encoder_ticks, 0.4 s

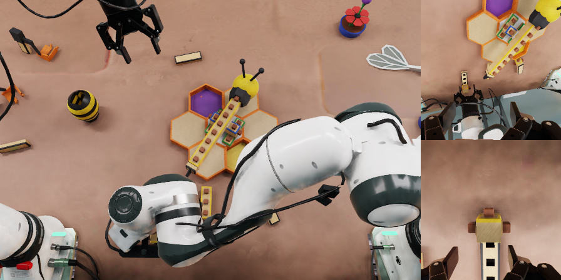R joints 68 48 25 -84 -25 126 -78, 31 177 46, 0 -2 -100, 0 100 -2, 70. L joints -14 8 -13 -99 -29 84 -25, 385 186 360, -56 -31 -77, 12 -95 30, 76. Camera -89 19 1042, 36 1 -93, 0 -100 -2
2816,2598,2328,1090,1759,3480,1156,70,1894,2144,1896,921,1721,3004,1766,76

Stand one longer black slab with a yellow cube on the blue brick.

2827,2629,2314,1101,1744,3512,1170,70,1893,2144,1896,921,1721,3004,1766,76
